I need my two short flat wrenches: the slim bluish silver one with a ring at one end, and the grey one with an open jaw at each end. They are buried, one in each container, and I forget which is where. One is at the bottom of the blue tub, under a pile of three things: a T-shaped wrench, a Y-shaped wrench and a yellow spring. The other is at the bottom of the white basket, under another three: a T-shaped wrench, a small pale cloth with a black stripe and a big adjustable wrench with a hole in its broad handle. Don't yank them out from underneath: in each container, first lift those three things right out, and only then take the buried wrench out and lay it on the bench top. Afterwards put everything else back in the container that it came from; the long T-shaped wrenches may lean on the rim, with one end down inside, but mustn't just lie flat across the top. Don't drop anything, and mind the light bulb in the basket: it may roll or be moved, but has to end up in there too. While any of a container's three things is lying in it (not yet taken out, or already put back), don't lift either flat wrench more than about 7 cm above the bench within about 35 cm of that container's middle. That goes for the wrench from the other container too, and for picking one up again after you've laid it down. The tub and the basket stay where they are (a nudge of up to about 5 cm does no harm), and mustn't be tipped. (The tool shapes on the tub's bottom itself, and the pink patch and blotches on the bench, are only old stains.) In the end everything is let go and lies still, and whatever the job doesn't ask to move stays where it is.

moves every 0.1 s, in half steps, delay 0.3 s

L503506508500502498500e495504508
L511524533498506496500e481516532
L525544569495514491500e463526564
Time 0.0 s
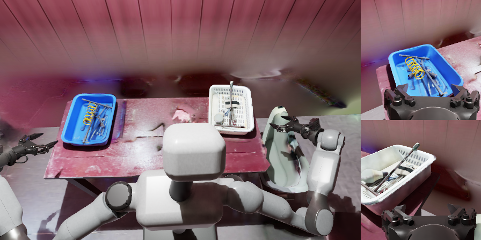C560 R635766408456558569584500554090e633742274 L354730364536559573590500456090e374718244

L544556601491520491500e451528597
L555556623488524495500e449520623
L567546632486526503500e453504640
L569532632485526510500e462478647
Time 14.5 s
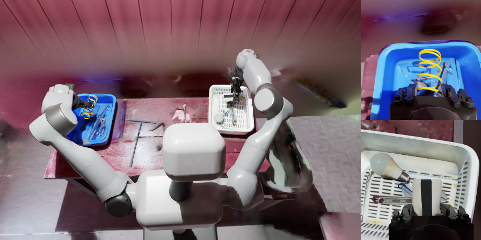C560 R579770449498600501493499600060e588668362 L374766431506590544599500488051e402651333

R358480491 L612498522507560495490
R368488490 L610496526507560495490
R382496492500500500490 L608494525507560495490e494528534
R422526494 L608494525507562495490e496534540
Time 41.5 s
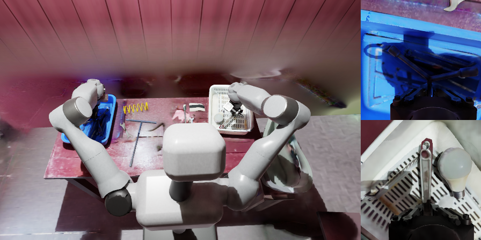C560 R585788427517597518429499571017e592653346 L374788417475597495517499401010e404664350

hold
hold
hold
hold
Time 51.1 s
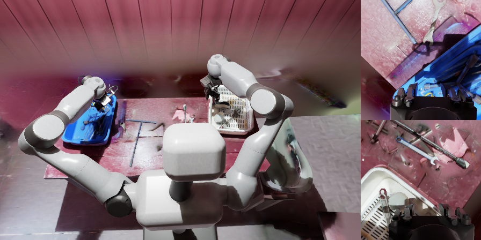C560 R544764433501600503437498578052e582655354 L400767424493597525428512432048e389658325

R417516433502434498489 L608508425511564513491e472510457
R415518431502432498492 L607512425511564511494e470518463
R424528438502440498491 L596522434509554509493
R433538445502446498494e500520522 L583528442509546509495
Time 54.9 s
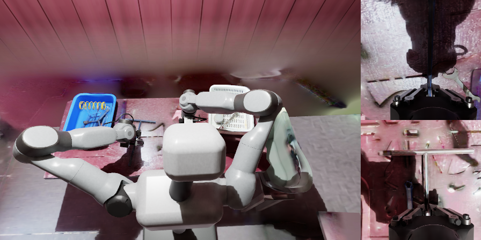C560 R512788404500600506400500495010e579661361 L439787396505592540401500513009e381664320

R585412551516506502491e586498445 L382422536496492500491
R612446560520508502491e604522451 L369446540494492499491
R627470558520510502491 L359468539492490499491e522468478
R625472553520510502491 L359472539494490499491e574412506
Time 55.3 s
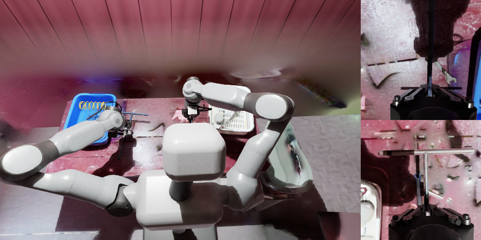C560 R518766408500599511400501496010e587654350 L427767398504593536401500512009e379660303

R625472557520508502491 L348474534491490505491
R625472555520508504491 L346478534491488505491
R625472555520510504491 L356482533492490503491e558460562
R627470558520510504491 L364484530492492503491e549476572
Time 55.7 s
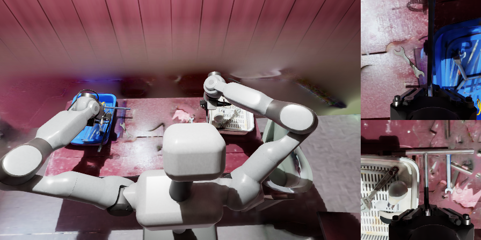C560 R542759421502597525400502501010e605660341 L402761404504595530400501509009e384654300

R619490557518508502491 L399508520492494503491
R613510554516508504491 L431532509492494503491
R566568527502506504491 L472554497492498499491e520504556
R524614505492506503491 L491558493492498499491e534498560
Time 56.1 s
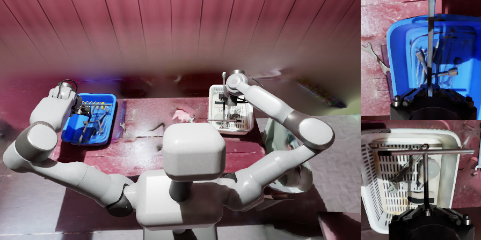C560 R567754433503592538400501505010e619669332 L376759409501597523400500504009e394647311

R499616492488500503491 L497560488492500501491
R501592494490500501491 L497560488492500501491
R502558500e486494521 L501548492e527504547
R502538500e484486514 L504534500e539498548
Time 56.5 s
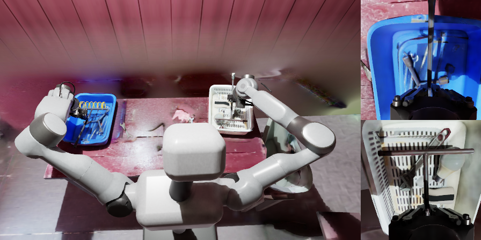C560 R578768438503592539400499509010e625678332 L370770408501599517400500502009e398649322

R502514500500498498516 L498514500500500502516
R498500502500498498516 L498508498500500500516
R498498502500500500514 L502500502500500500514e521496514
Le521496514
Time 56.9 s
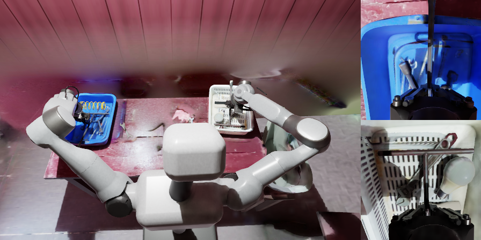C560 R579780437502593536400499509010e623679336 L370779407500599514400500502010e402650330

hold
hold
hold
hold
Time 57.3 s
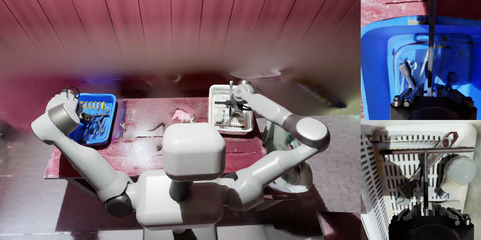C560 R579780438503593536400499509025e623678336 L370779407500599513400499503024e404649332

hold
R498478498 L500480500
R498454498 L500458500
R500420500506500499515 L498424500504500500515
R500400500510500497515 L496408496506500501515e557456476
R497396494512498499526e503466450 L497406492506500501526e567454479
R497398492514498499518e503466450 L495412487506500503518
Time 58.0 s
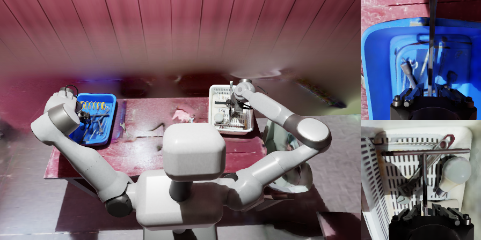C560 R579775437503593536400499509027e623676334 L370774407501599514400500502026e406647330

R501424494510498499517 L495436487504500502516
R500448496506498499508 L499458492502500500508e531482491
R502478496 L501482494e524492505
R500492498 L496494498
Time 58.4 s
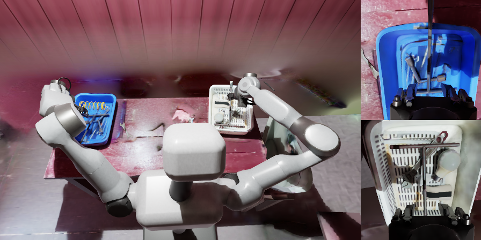C560 R578756436503590543400499509054e623671326 L370756405500598518400500503054e415640325

hold
hold
hold
hold
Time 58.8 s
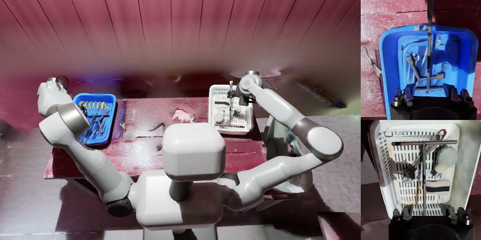C560 R579752436503590545400499508059e624670324 L370753405501598518400500503059e418638324

hold
hold
hold
hold
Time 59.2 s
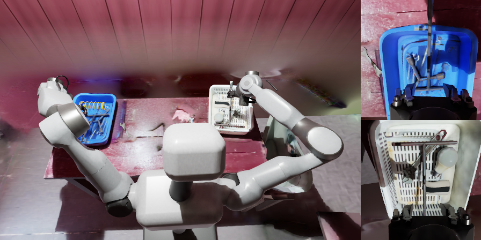C560 R579752435503590544400499508059e624670324 L370753405501598518400500503059e418638324

hold
hold
hold
hold
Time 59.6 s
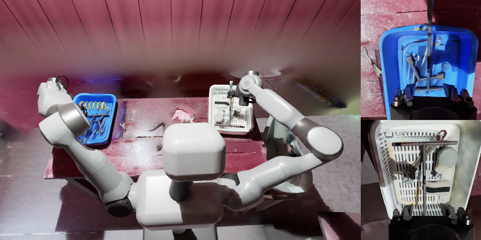C560 R579752435503590544400499508059e624670324 L370753405501598518400500503059e418638324

hold
hold
hold
hold
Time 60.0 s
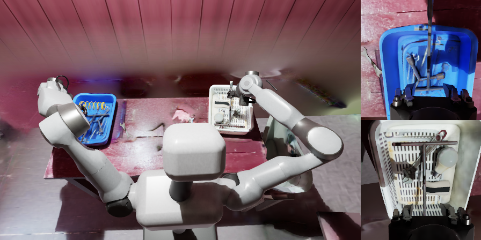C560 R579752435503590544400499508059e624670324 L370753405501598518400500503059e418638324

done
